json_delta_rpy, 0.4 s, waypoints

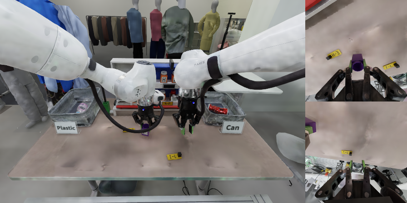R 368 -159 117, -29 -4 -95, 25 -97 -3, 37. L 438 30 63, -1 0 -100, -28 -96 0, 39. Camera -58 15 561, 83 -3 -55, -2 -100 2

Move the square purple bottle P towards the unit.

{"right": {"position": {"x": -17.9, "y": 18.1, "z": -18.4}, "rotation": {"roll": -1.4, "pitch": 2.4, "yaw": -3.5}}, "left": {"position": {"x": 6.0, "y": -7.2, "z": -14.1}, "rotation": {"roll": 0.2, "pitch": 0.0, "yaw": 2.2}, "grip": 0.00}}
